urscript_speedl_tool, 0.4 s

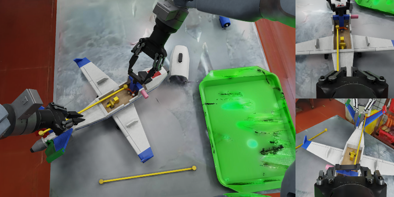R -33 752 415, -47 73 -49, -77 -6 64, 60. L -202 782 283, 49 81 31, 51 2 -86, 13. Camera 900, 0 91 41, 100 0 0

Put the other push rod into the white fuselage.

speedl(in_tool([0.000, 0.000, 0.000, 0.00, 0.00, 0.00]), a=5) # right
rq_move(208) # right
speedl(in_tool([-0.016, 0.250, 0.082, -0.22, -0.44, 0.45]), a=5) # left
rq_move(222) # left
